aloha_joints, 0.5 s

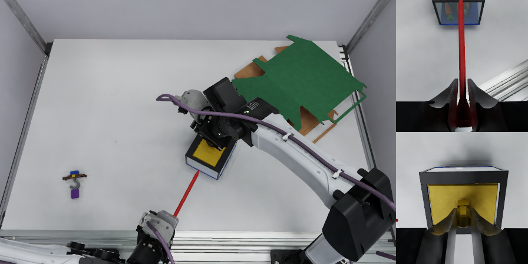R joints 37 101 84 -45 -11 -21, 308 -44 140, 23 42 -88, 87 -49 -1, 19. L joints -103 63 35 -29 -64 -53, 87 59 136, 81 -43 -39, -47 -88 -1, 9. Camera 1 -7 860, 42 0 -91, 1 -100 0
[-1.790, 1.107, 0.613, -0.506, -1.113, -0.919, 0.10, 0.653, 1.770, 1.460, -0.789, -0.196, -0.370, 0.21]

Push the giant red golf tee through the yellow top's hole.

[-1.644, 1.029, 0.660, -0.500, -0.933, -0.743, 0.00, 0.655, 1.766, 1.469, -0.794, -0.194, -0.367, 0.00]
